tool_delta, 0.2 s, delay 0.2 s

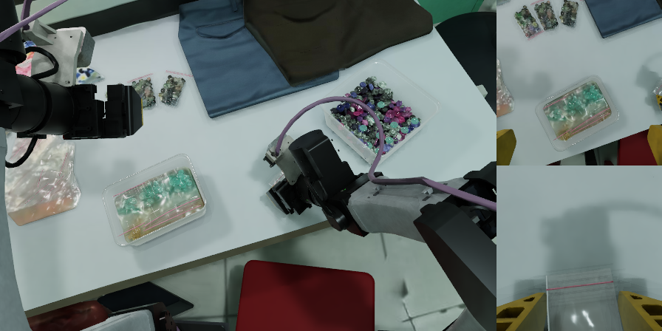R -14 721 307, -46 76 46, 73 3 69, 51. L -262 430 293, 4 88 47, 100 -2 -4, 94. Camera 745, -11 90 43, 99 12 0

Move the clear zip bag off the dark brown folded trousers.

R503510509496506500495
